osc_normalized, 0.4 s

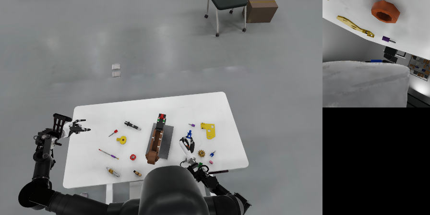R 422 -194 74, 77 -56 -29, 46 81 -36, 21, tips -57 133 184, -65 174 195, -55 135 143, -77 133 138, -98 136 136. L 474 414 270, 25 -85 -47, 80 45 -39, 87, tips 32 113 198, 37 214 197, 30 137 150, 52 135 148, 72 138 148. Camera 2 -7 1229, 50 -1 -87, -6 -100 -2

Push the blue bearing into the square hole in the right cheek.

[-0.060, 0.116, 0.263, -0.764, -0.213, 0.114, 1.00, 0.000, 0.000, 0.000, 0.000, 0.000, 0.000, 0.000, 0.000, 0.000, 0.000, 0.000, 0.000, 0.000, 0.000, 0.000, 0.000, 0.000, 0.000, 0.000, 0.000, 0.000, -1.00, 0.000, 0.000, 0.000, 0.000, 0.000, 0.000, 0.000, 0.000, 0.000, 0.000, 0.000, 0.000, 0.000, 0.000, 0.000]
